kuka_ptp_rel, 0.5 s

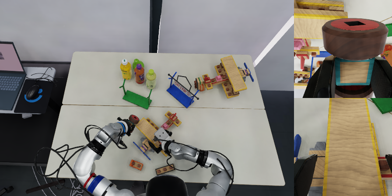R joints -59 -40 63 -16 77 31 -28, 302 26 89, 57 57 -59, 71 -71 -1, 81. L joints -85 75 -62 -2 94 -61 7, 343 143 155, 46 -35 -81, 63 78 2, 31. Camera 41 49 1048, 44 2 -90, 2 -100 -2

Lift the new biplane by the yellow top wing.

R: PTP_REL {A1 0.03, A2 3.20, A3 1.31, A4 4.73, A5 -2.53, A6 -1.53, A7 1.67}
R: GRIP(78.3)
L: GRIP(16.4)
